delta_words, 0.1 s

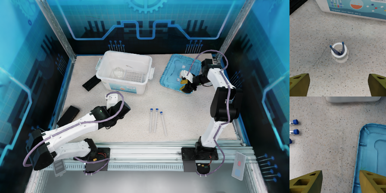R 228 827 547, -68 72 15, 20 -1 98, 40. L -178 807 382, -12 74 66, 99 9 9, 66. Camera 959, 0 87 50, 100 0 0

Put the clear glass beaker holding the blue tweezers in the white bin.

R right 0 close 1 L right 10 up 9 near 3 tipnear 14 cw 9 tipright 4 close 1
